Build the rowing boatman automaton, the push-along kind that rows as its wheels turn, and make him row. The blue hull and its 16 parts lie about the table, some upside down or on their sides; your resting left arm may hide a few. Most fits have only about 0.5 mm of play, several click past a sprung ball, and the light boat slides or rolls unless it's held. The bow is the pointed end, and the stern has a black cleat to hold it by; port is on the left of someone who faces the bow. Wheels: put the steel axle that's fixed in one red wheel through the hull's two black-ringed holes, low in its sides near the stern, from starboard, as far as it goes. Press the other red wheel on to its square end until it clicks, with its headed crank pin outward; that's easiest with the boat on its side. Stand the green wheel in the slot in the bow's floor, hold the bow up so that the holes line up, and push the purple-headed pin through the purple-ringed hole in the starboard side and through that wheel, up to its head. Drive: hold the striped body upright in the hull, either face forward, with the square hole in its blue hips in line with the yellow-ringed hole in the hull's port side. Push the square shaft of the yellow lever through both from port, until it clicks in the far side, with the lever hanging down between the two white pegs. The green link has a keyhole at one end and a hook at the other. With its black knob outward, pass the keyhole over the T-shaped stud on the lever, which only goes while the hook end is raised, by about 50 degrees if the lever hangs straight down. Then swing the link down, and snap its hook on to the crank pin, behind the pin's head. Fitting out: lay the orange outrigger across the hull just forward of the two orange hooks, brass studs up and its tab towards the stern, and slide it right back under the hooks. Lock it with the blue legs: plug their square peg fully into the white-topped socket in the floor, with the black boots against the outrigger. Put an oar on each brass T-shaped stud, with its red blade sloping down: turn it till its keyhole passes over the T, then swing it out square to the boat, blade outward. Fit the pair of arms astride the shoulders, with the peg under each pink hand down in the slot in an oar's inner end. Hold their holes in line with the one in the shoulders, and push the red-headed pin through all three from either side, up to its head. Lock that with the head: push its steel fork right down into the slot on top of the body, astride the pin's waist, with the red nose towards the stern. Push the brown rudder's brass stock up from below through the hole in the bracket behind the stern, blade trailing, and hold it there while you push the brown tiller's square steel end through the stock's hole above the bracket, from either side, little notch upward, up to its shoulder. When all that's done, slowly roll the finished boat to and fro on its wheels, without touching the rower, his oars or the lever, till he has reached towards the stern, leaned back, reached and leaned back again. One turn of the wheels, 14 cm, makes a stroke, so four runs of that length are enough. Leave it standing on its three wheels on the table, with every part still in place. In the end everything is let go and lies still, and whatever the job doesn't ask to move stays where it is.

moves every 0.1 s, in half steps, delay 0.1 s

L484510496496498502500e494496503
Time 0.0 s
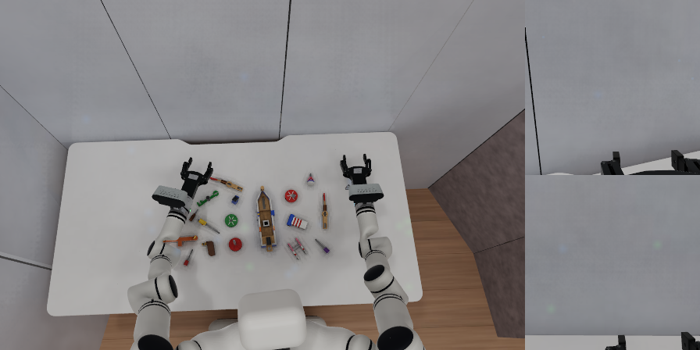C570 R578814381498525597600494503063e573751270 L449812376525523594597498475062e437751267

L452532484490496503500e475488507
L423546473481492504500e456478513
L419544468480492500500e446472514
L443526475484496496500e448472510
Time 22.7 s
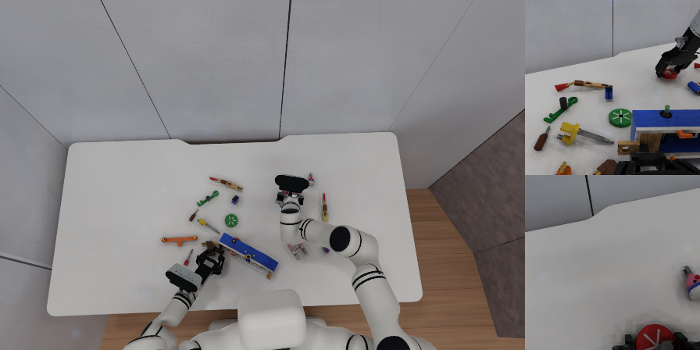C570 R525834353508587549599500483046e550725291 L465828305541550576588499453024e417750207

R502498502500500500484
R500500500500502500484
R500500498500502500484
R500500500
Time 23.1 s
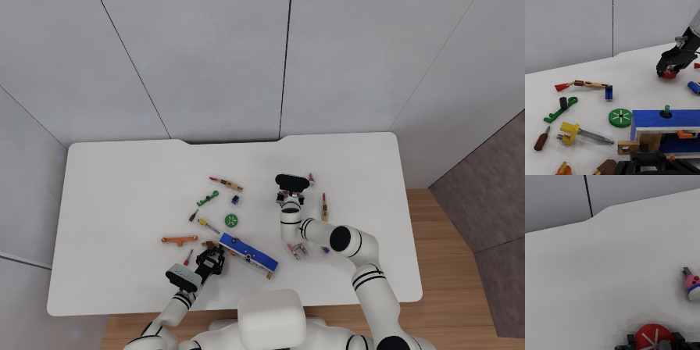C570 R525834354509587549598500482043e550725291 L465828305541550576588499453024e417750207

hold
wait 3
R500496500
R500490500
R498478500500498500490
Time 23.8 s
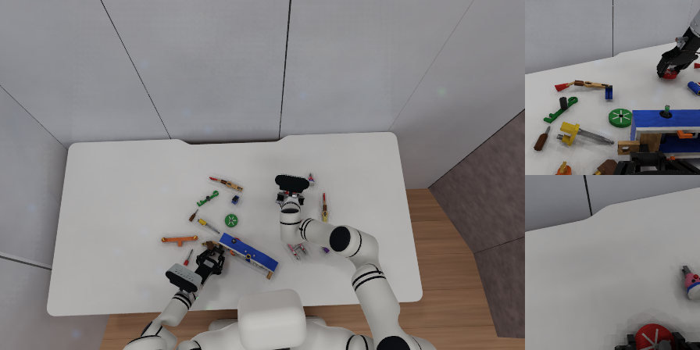C570 R525834353508587549598500483043e550724292 L465828305541550576588499453024e417750207

R500466504
R479460487498486500490
R461460473496474500490
R435460450494458499490
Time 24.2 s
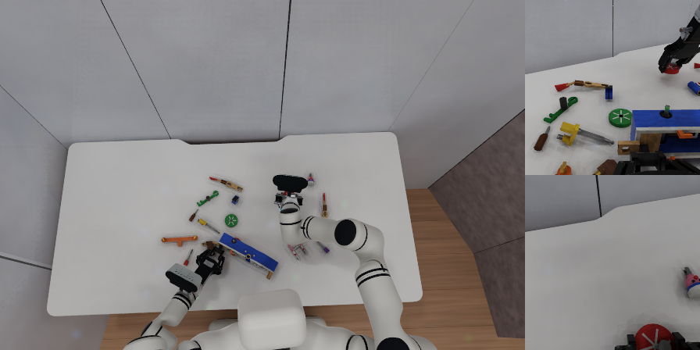C570 R522829350505588548599500490043e552718294 L465828305541550576588499453024e417750207

R419460438494446499490
R408460429496442502490
R410460429498442502490
R410462427500442502490
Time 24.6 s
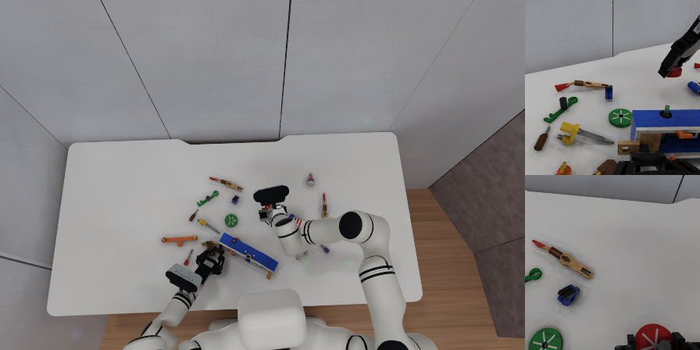C570 R505822335488590542596500528043e552709296 L465828305541550576588499453024e417750207

R408462429502444504490
R408464427503442504490
R408464427507442505490
R425474439507454505490
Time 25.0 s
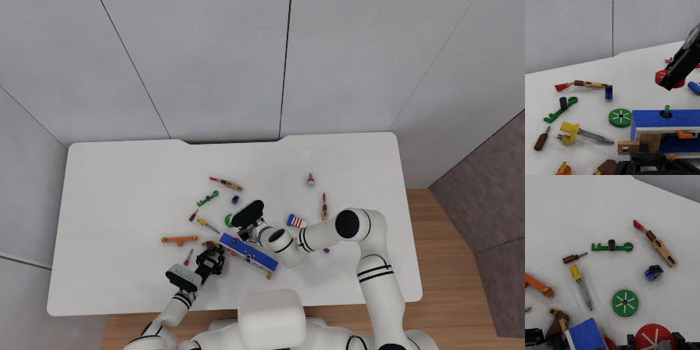C570 R486814320469589534576501565043e549703296 L465828305541550576588499453024e417750207

R441484451505466505490
R469500472502482502490
R488510486500492502490
R498510498
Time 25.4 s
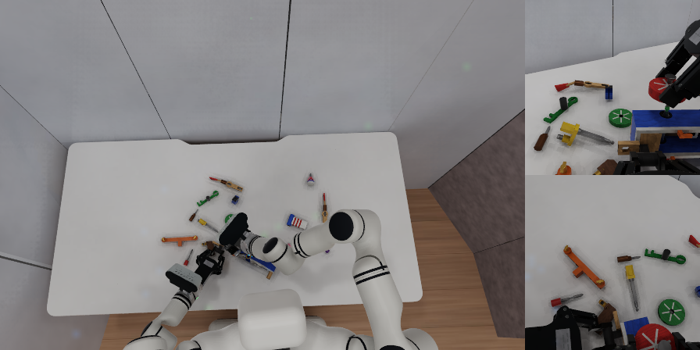C570 R476812312460587530561501579043e546702296 L465828305541550576588499453024e417750207

R502508498
R500504500
hold
hold
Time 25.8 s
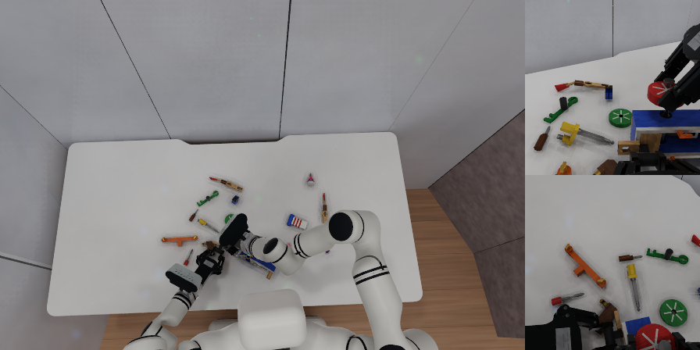C570 R476813312460587529560501580043e546703296 L465828305541550576588499453024e417750207

hold
R504502498500498500490
R508502497500496500490
R506506497
R504508500
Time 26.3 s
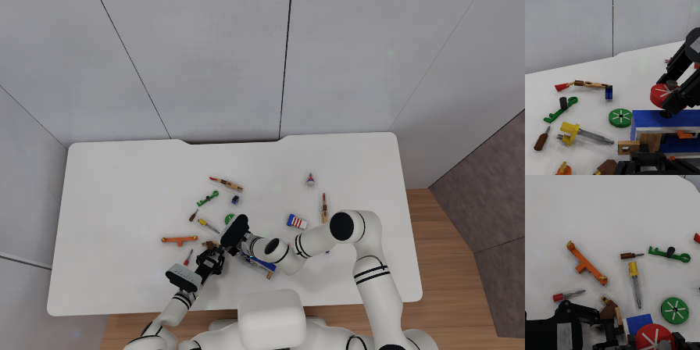C570 R476814311459587529559501581043e546704296 L465828305541550576588499453024e417750207

R502508502
R500508500
R500508500
R500508498
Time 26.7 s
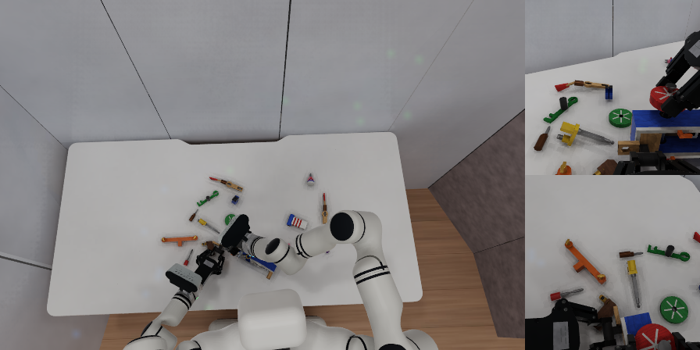C570 R477815311459587529559501581043e547705296 L465828305541550576588499453024e417750207

R500510500
R500514500
R500500500
R500500500
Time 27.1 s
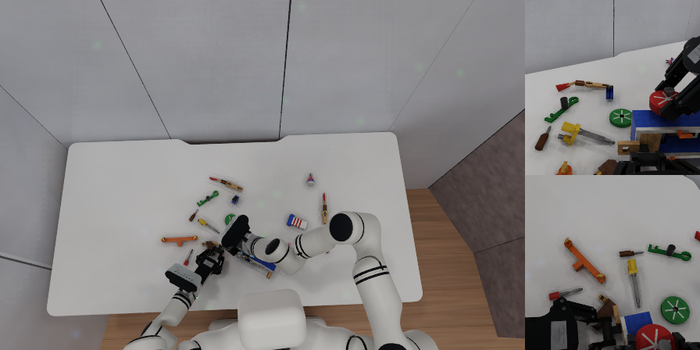C570 R476817311459586529559501581043e547706296 L465828305541550576588499453024e417750207

hold
hold
hold
hold
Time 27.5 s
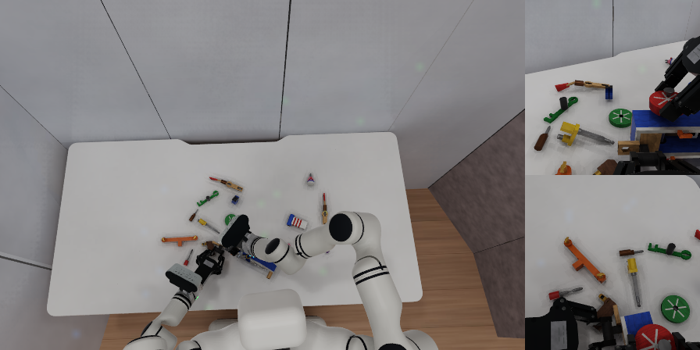C570 R476817311459587529559501581043e547707296 L465828305541550576588499453024e417750207

R500500500507500507490
R500500500512500514490
R504510497507502509490
R504514497 L504500498
R500510498
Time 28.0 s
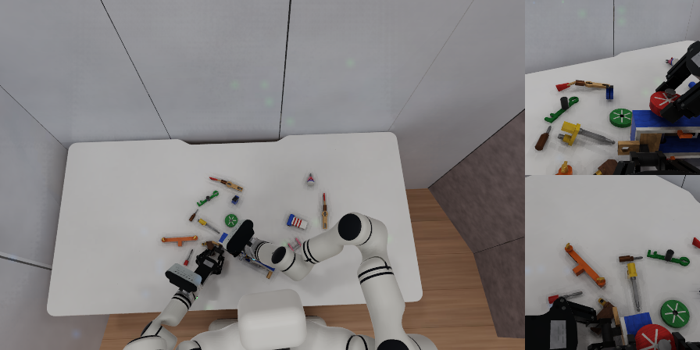C570 R476817311454582534559500581043e552713296 L465828305541550576588499453024e417750207

R500508500
R500506500
R500506500
R500504500
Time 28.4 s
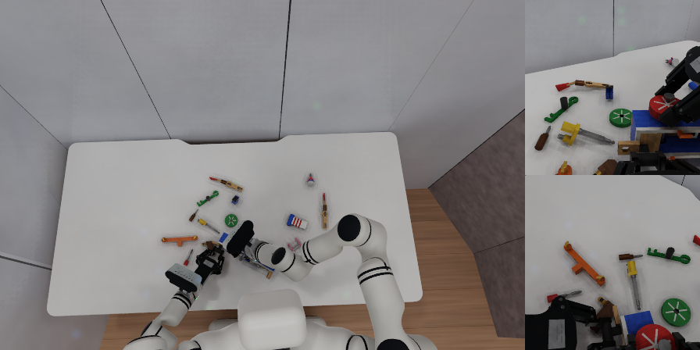C570 R476819311454582534559500581043e552714295 L465828305541550576588499453024e417750207

hold
R500500500
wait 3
R500500500500500500514
R500500500500500500512
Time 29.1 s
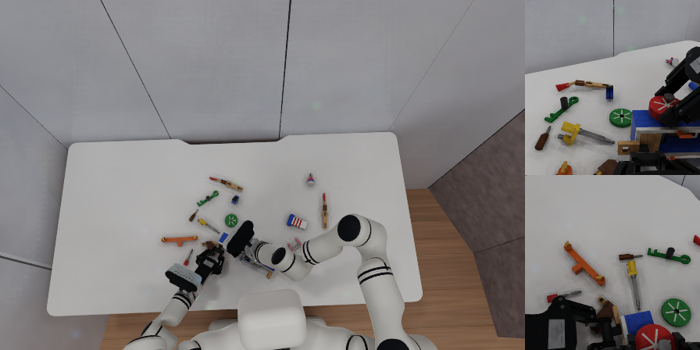C570 R476819312454582534559500581044e552715295 L465828305541550576588499453024e417750207

R500500500500500500509
hold
hold
hold
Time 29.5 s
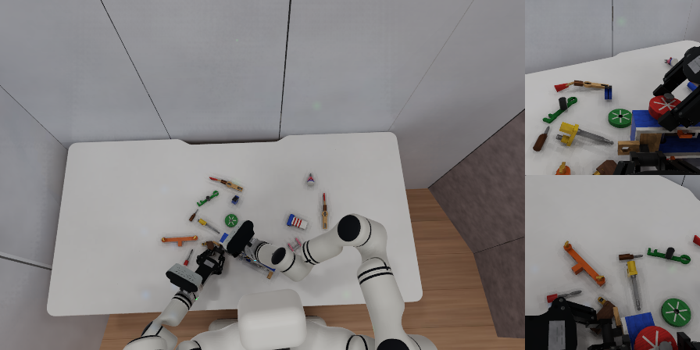C570 R476819312454582534559500581054e552714296 L466828305541550576588499453024e417750207

hold
R502496498
R504492497
R511482493
R517472494
R521466494
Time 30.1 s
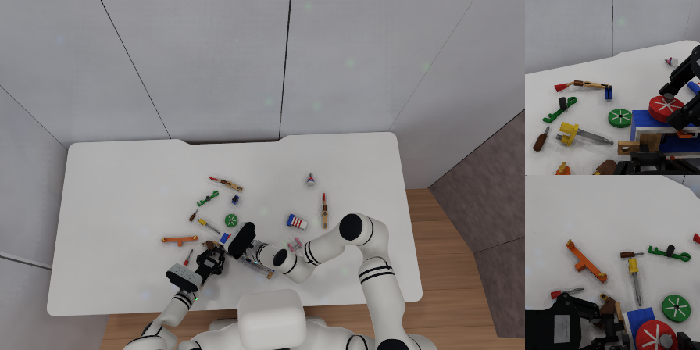C570 R478817309454583533559500581054e554713296 L466828305541550576588499453024e417750207

R527464497
R556464505500502498500 L498496500
R583464512500502496500 L498490500
R614464524501504494500 L500480498
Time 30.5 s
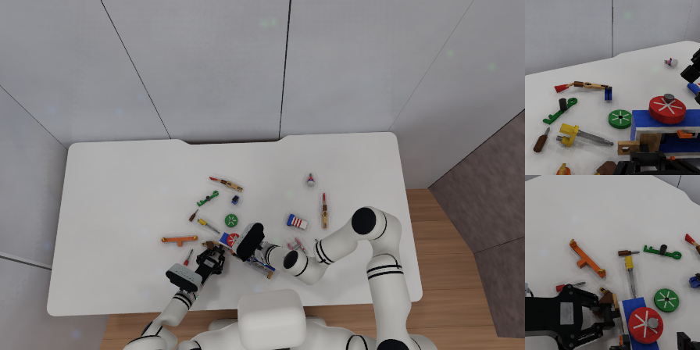C570 R488809308455583532558500581054e563705298 L465827305541550576588500453024e416749206

R628462527501506492500 L502472498496500498490
R633460530501506492500 L512474499484496486490
R632458528501504494500 L518480500471494476490
R630462528501506494500 L530484502458492467490
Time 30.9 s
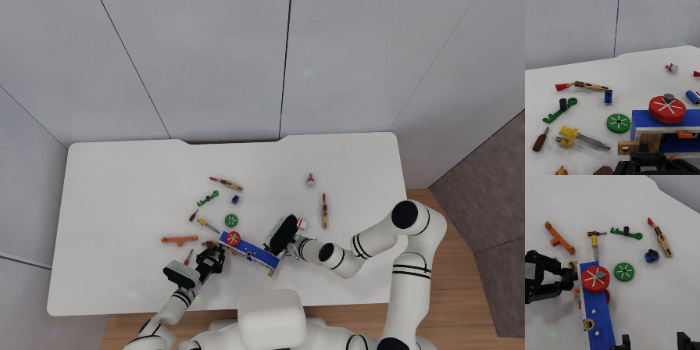C570 R510803310460586532559498580054e578694296 L467823305543554573589488457024e412746208

R626462527501506494500 L536488504450490462490
R592470521501504494500 L538490505448488466490
R560478517 L536492506446486467490
R525488509 L537490507447482470490
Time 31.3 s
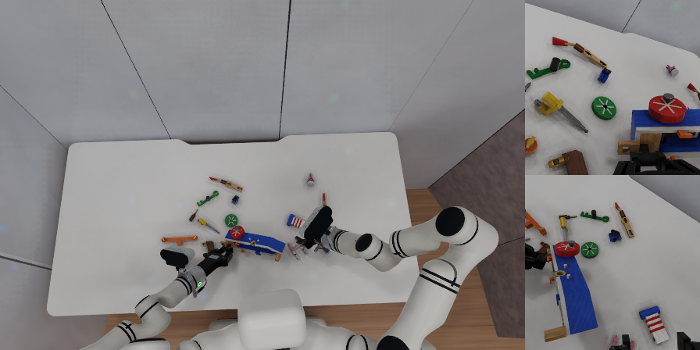C570 R532798314464588533561496579054e592682289 L474822305552565555584450480024e400740226

R509496505 L535490508449480476490
L539490507448478478490
L537492507448476480490
L535492508450472482490
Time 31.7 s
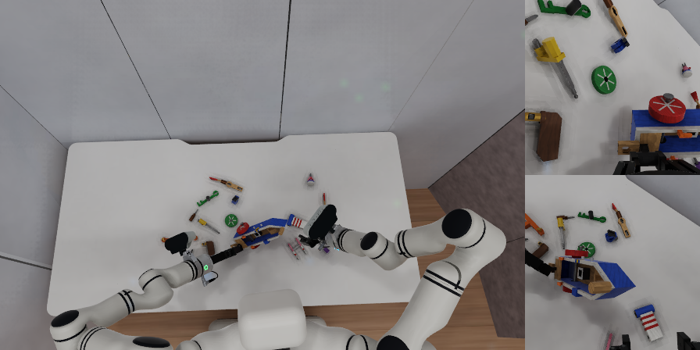C570 R534797315464587533562496579054e594681288 L483820305559573534570432524024e397734247

L535494508451468486490
L537492508455466489490e529522528
L544492505457464489490
L542494505457460491490
